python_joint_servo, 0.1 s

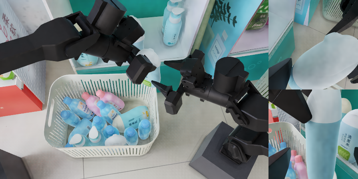R joints -10 39 12 12 -14 -6, 205 -177 354, 60 76 -25, 79 -61 4, 70. L joints 0 118 105 -31 15 -6, 236 -132 384, 11 -74 -66, -90 -36 25, 68. Camera -112 -63 887, 46 -5 -89, -11 -99 0
right.servo_j([-0.174, 0.689, 0.215, 0.212, -0.251, -0.105])
right.gripper.move(0.070)
left.servo_j([-0.001, 2.062, 1.841, -0.536, 0.267, -0.102])
left.gripper.move(0.068)

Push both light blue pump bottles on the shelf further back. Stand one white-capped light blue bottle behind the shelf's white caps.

right.servo_j([-0.132, 0.829, 0.217, 0.355, -0.202, -0.084])
right.gripper.move(0.069)
left.gripper.move(0.057)
